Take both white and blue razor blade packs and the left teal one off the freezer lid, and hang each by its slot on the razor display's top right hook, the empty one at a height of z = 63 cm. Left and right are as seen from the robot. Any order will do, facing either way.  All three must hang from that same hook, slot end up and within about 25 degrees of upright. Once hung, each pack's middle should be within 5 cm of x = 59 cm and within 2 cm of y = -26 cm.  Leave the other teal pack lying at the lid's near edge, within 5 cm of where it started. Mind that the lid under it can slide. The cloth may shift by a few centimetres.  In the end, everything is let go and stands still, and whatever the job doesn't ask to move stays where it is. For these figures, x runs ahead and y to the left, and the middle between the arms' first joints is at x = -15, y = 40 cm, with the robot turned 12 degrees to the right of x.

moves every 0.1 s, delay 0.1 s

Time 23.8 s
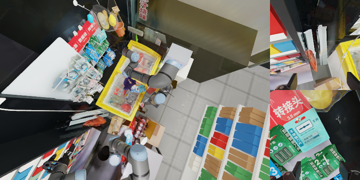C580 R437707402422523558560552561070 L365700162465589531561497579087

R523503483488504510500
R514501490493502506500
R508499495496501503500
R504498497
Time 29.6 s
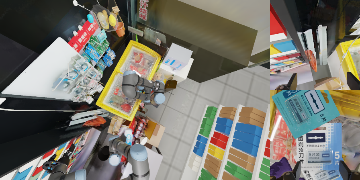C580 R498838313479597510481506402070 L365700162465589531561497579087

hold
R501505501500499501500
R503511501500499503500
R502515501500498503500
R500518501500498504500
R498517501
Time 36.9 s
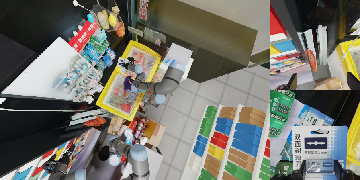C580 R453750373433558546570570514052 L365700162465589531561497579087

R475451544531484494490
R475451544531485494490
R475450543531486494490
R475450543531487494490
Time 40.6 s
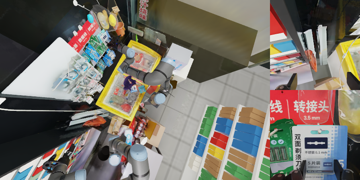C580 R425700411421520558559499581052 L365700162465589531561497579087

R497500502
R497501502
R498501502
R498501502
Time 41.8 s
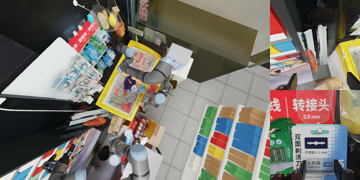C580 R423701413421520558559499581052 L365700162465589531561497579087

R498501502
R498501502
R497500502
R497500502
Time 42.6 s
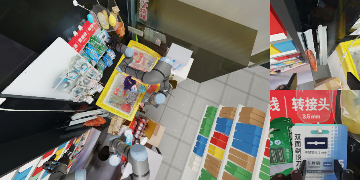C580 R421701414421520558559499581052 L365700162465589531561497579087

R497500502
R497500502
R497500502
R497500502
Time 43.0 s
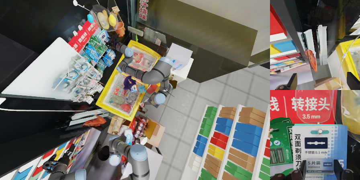C580 R421701414421520558559499581052 L365700162465589531561497579087

R497500502
R497500502
R497500502
R497500502
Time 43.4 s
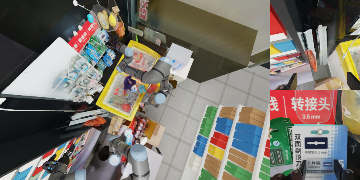C580 R420701415421520558559499581052 L365700162465589531561497579087

R497500502
R497500502
R497500502
R497500502
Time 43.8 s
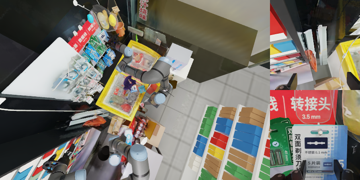C580 R419701415421520558559499581052 L365700162465589531561497579087

R496500503
R497500502
R498500502
hold
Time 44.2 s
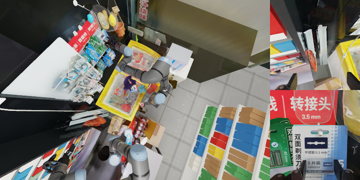C580 R418702416421520558559499581052 L365700162465589531561497579087

hold
hold
hold
R500500500500500500518
R500500499500500500518
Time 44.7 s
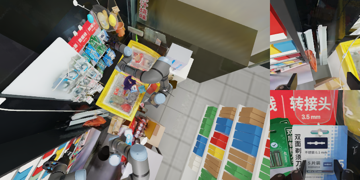C580 R418702416421520558559499581052 L365700162465589531561497579087

R500500499500500500518
R500500499500500500518
R500500499500500500516
hold
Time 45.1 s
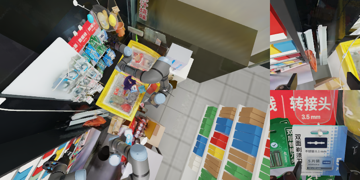C580 R418702416421520558559499581069 L365700162465589531561497579087

hold
hold
hold
hold
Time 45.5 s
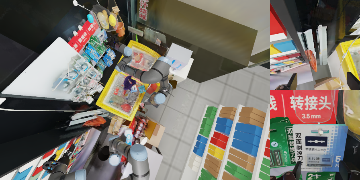C580 R418702416421520558559499581070 L365700162465589531561497579087

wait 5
R503501498498501502500
R513502490493502505500
R527503479487504509500
R543506467480505514500
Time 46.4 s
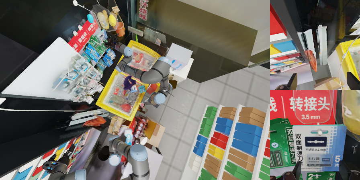C580 R419702415421520558559502580070 L365700162465589531561497579087

R556509457474507518500
R565512450470508520500
R568514448469509521500
R564514452471508519500
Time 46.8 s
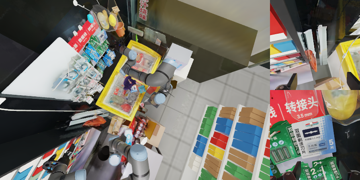C580 R431703406421521558562525575070 L365700162465589531561497579087

R551512462477506515500
R535509474484504510500
R520506485491502506500
R511504492495501503500
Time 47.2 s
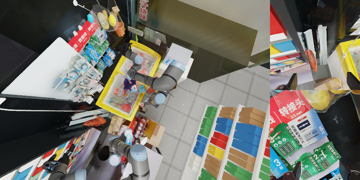C580 R445706397422522558561548563070 L365700162465589531561497579087

R505502496
R502501498
hold
hold
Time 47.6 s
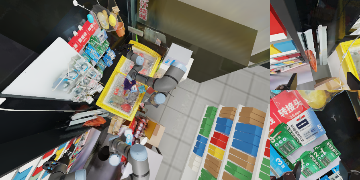C580 R446706395422523558560551562070 L365700162465589531561497579087

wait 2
R499503500
R497508498498500500500
R494517494494500501500
R491528490490500502500
R487540485485501502500
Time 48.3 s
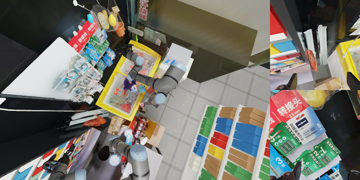C580 R446708394422524557560552561070 L365700162465589531561497579087

R484552480481501503500
R482563474477502503500
R481574469473503503500
R481583463469504503500
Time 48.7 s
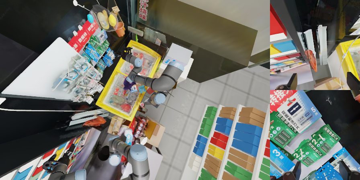C580 R443719390421530554559562552070 L365700162465589531561497579087

R482590457466505502500
R485597452464507501500
R489602447462509501500
R493606442460511499500
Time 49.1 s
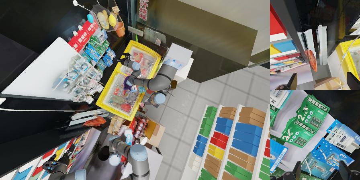C580 R438740380423543547560574530070 L365700162465589531561497579087

R499608438460513498500
R504609434459515497500
R511609432459517496500
R518607430460519494500
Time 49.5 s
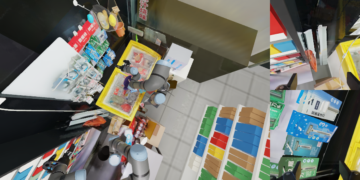C580 R438766365428558537562578498070 L365700162465589531561497579087

R525604429461521493500
R532600429463523491500
R538596431465524490500
R543590433467526488500
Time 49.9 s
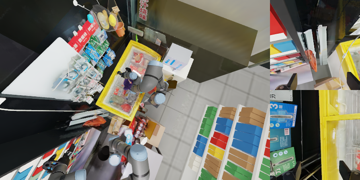C580 R443791348437573526563568463070 L365700162465589531561497579087

R548584436470527488500
R552577439472527487500
R555571443475527486500
R557563448478527486500
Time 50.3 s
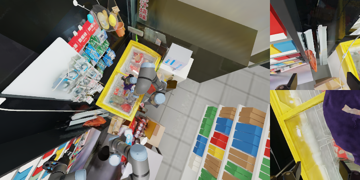C580 R454811333450585518558548434070 L365700162465589531561497579087

R557556452481526486500
R556549458484525486500
R554543463487524487500
R551536468489522488500
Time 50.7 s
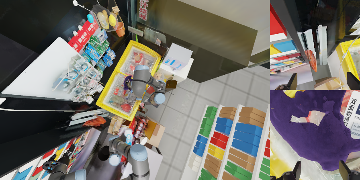C580 R468825321464593512546529416070 L365700162465589531561497579087

R547530473491520489500
R542525477493518490500
R536520482494515492500
R529515486496512493500
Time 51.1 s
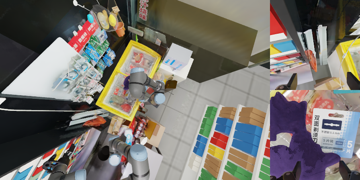C580 R479833314475596510533518407070 L365700162465589531561497579087

R521511491497509495500
R513507494499506497500
R508504497499503498500
R504502498
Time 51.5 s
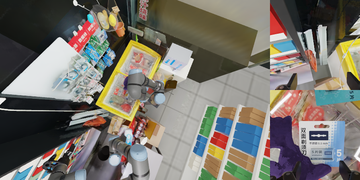C580 R485836312480598509525514404070 L365700162465589531561497579087

R502501499
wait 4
R504504501
R509508502
R508507502
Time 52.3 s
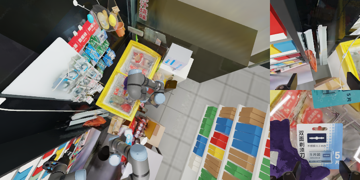C580 R486837311481598508525513404070 L365700162465589531561497579087

R508511503
R506514503
R504516503
R501517503
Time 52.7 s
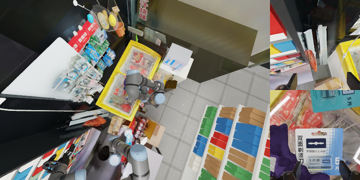C580 R488839312482598508525513404070 L365700162465589531561497579087

R499515502
R498513502
R498511502
R498509501
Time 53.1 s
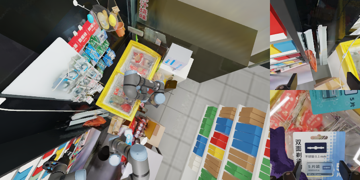C580 R489843312482598508525513404070 L365700162465589531561497579087

R498507501
R498504501
R498502501500500501495
R498501501500500501495
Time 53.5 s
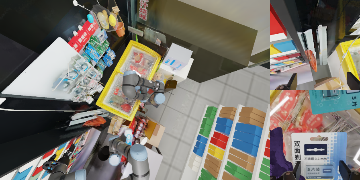C580 R489845312482598508525513404070 L365700162465589531561497579087

R499500501500500501491
R499500501500500500491
R499500501500500500490
R499500500500500500491
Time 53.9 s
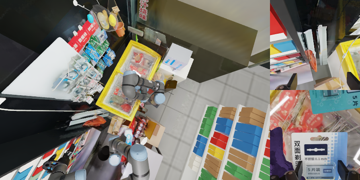C580 R488845312481598508525513404063 L365700162465589531561497579087

R499500500500500500460
R499499500500500500460
R500499500500500500460
R500499500500500500460
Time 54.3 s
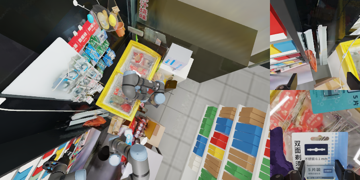C580 R488845313481598508525513404054 L365700162465589531561497579087

R502496498500500500460
R505492496500500500460
R510493492500500500460
R513495488
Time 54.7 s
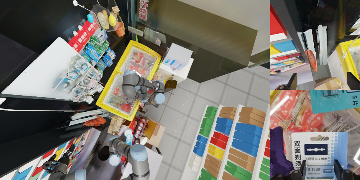C580 R489845312481598508525513404052 L365700162465589531561497579087

R511497489
R513500488
R514501487
R515502487
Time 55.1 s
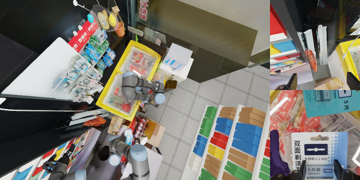C580 R491843310481598508525513404052 L365700162465589531561497579087

R515491486
R516480486
R512470489
R509463492
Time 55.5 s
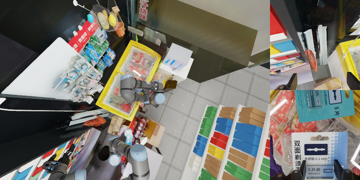C580 R495842306481598508525513404052 L365700162465589531561497579087

R506470496
R504479498
R502488499
R502494500
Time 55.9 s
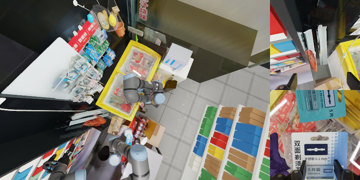C580 R496834305481598508525513404052 L365700162465589531561497579087

R501497500
hold
hold
hold
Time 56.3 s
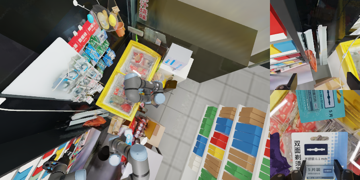C580 R496833305481598508525513404052 L365700162465589531561497579087

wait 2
R496491505502496501490
R492481510504492503490
R486464520508485504490
R482451528512480506490
R478441535515476506490
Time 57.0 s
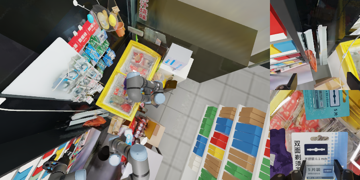C580 R495829307479597510530516406052 L365700162465589531561497579087

R476436540517474507490
R474433544518473507490
R472432547519472506490
R471433549520472506490
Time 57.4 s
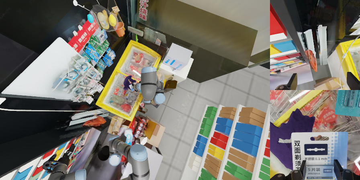C580 R489815316470594517548530417052 L365700162465589531561497579087

R471433551521473505490
R471434552521473504490
R471434553522474504490
R470435553523474503490
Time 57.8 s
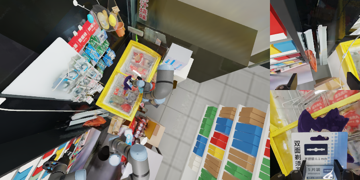C580 R481799327461589524563545437052 L365700162465589531561497579087

R470435554524475503490
R469436554524475502490
R469436555525476502490
R469437555525476501490
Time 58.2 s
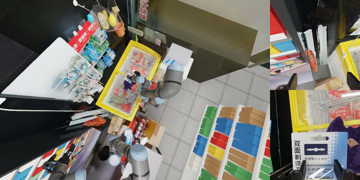C580 R474784340452582532572557461052 L365700162465589531561497579087

R469437556526477501490
R469438556527477500490
R468438556527478500490
R468438556528479499490
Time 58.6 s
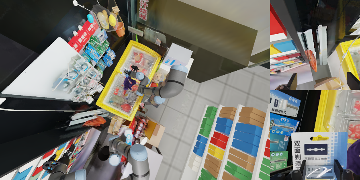C580 R466769353445574538577563489052 L365700162465589531561497579087

R468439556528480499490
R468439556529481499490
R467439556529481498490
R467439556530482498490
